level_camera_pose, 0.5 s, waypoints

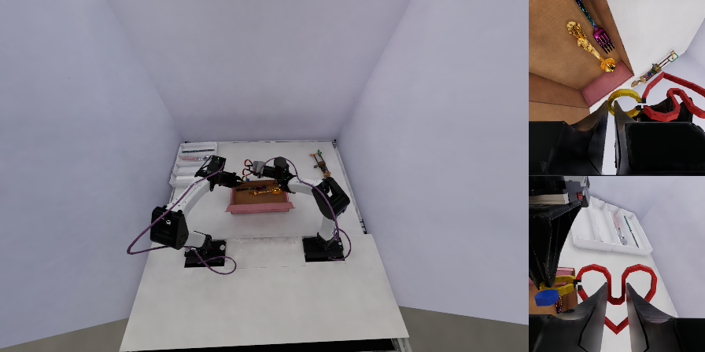R -78 745 531, -96 4 26, 21 -51 84, 20. L -116 788 469, 43 81 41, 21 -53 82, 6. Camera 957, 1 84 54, 100 -1 0
R480686383404504526521449584020 L471697367543581541521447582006

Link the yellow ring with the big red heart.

R480686383404504526521449584000 L472695370544577546520442579000
